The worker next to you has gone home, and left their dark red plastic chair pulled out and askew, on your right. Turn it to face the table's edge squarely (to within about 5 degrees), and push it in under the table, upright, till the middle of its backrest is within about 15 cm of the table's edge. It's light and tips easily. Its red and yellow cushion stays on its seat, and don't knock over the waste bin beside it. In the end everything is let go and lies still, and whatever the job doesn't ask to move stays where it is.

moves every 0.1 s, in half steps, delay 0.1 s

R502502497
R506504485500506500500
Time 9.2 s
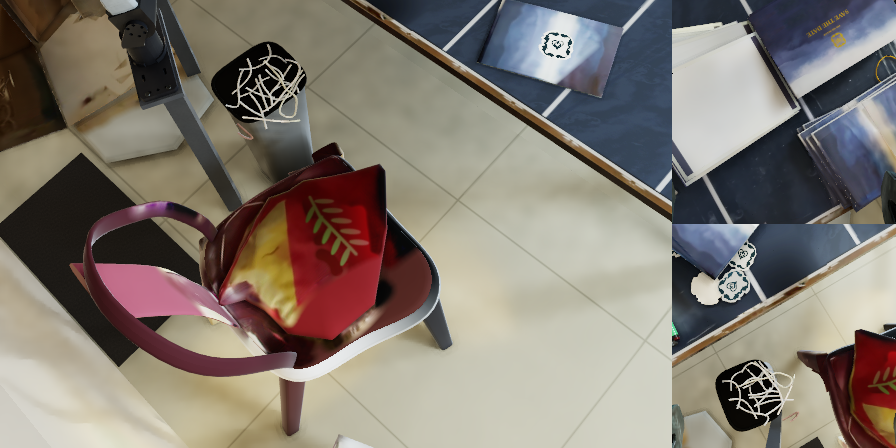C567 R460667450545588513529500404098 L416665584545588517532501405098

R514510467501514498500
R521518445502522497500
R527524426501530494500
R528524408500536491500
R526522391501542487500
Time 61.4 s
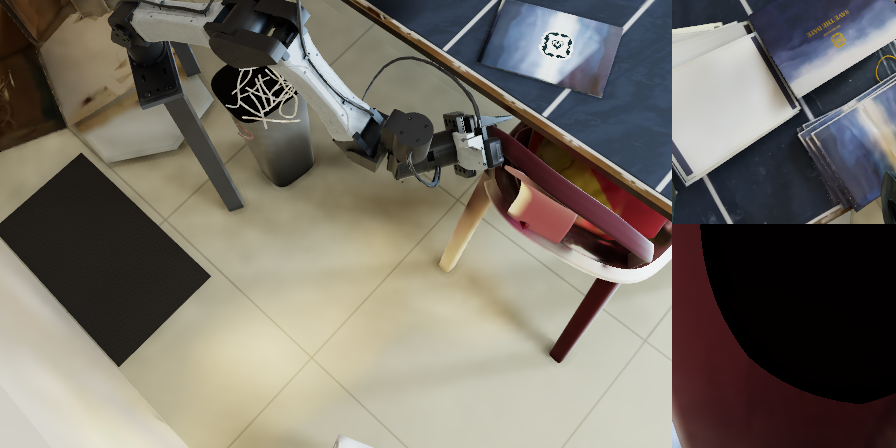C567 R548736387595510529517562423059 L416665584545588517532501405098

R500484500497498494500
R490474492494498490500
R482464488492500486500
R458458477492500486500
R442434461488502480500
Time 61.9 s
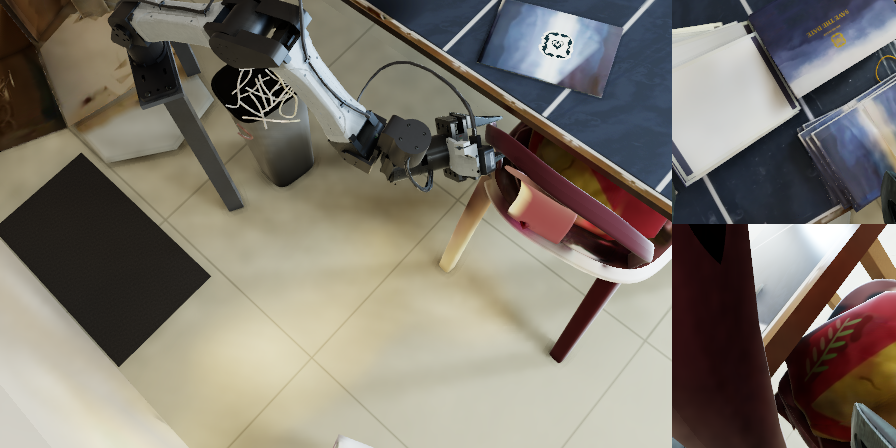C567 R544744390594516531513567427059 L416665584545588517532501405098

R435398448483502472500
R461376439478504465500
R462372437475502463500
R464384450476500466500
R443392454474494476539
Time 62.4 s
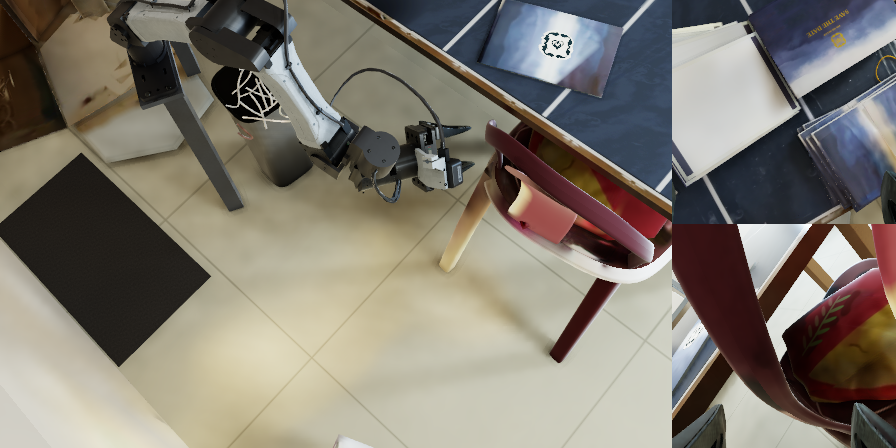C567 R531744386593518532510570430059 L416665584545588517532501405098

R438392456473490483539
R438388447472490484520
R432374446471486491500
R424374455473480499500
R425368465476480502500
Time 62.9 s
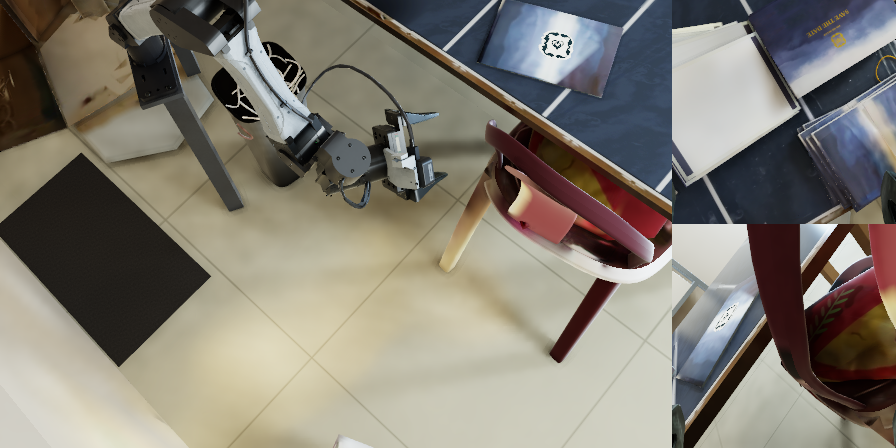C567 R518733382590522537513568428097 L416665584545588517532501405098

R432364474477482501500
R450376479480486496500
R463384484483490490500
R479412484485494489500
R490432481484496487500
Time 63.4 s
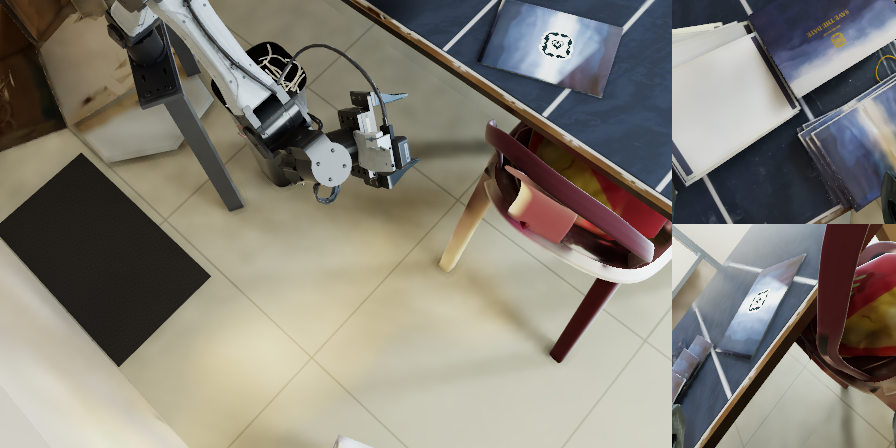C567 R506716381585530544514567427097 L416665584545588517532501405098

R500440475482498483500
R505440471481500480500
R507436467479500479500
R507434467479500477500
R507440472481500480500
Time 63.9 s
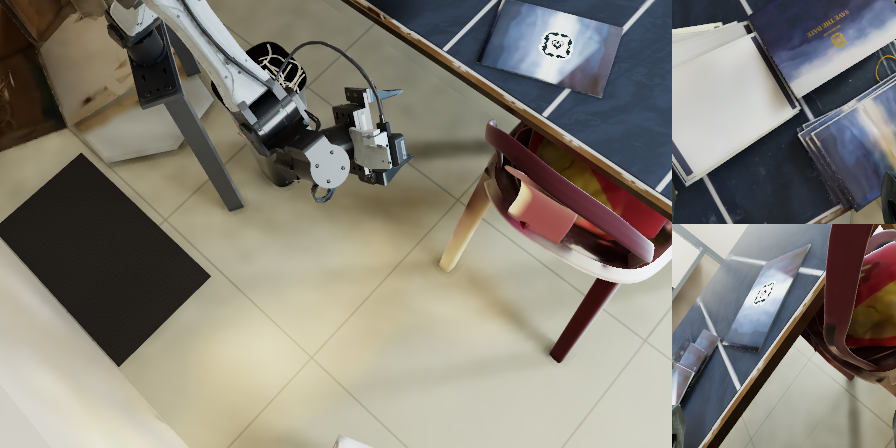C567 R505714380584530544515567427097 L416665584545588517532501405098

R506454481485500485500
R505474491490500490500
R504492497496500495500
R502504501
R499508502
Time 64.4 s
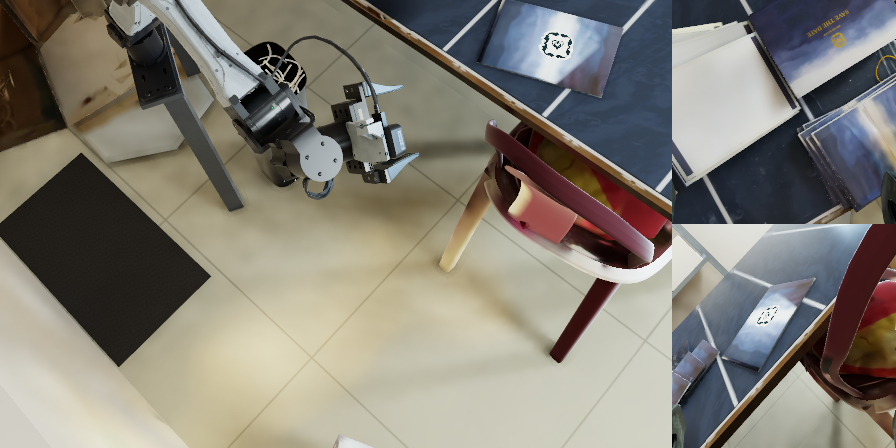C567 R506707377587526542520560422097 L416665584545588517532501405098

R499510502
R498510503
R498510503
R498510503
R498510503
R499508502
R500506500
R500504500
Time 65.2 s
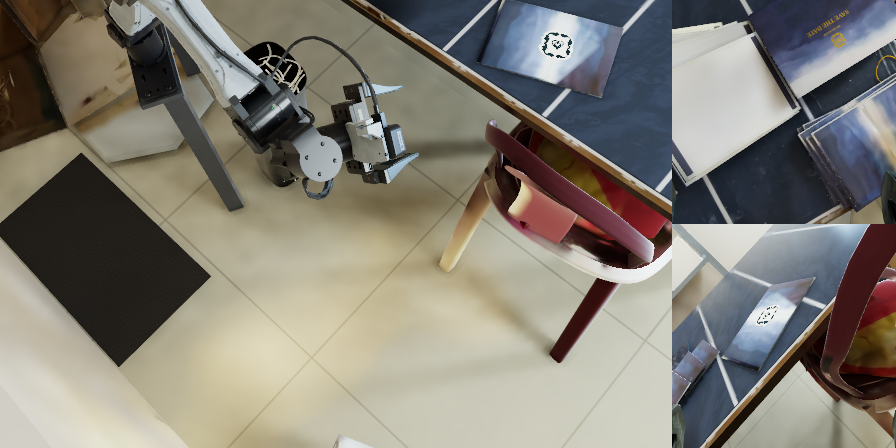C567 R506708377587526542520560423097 L416665584545588517532501405098

R500504500
R500504500
R500504500
R500504500
R500504500
